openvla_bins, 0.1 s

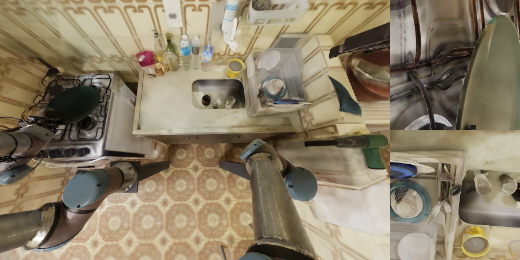R 408 -211 294, -5 -26 96, -100 9 -2, 87. L -756 -48 607, 13 -51 85, 14 -84 -52, 16. Camera 857, 1 -24 -97

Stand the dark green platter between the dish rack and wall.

105 128 130 133 124 113 240 130 117 115 120 127 128 1
